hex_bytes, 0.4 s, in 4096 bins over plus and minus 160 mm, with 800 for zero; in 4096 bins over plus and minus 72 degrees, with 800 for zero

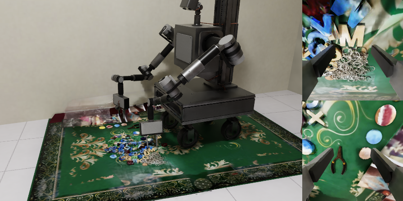R -230 832 1934, 0 100 0, -64 0 76, 54. L 7 898 1590, 5 98 -19, 97 0 23, 53. Camera 945, 0 34 94, 100 0 0

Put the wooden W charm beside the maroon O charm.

8008008008008008005807FF80384D7FC7FC7F55A0
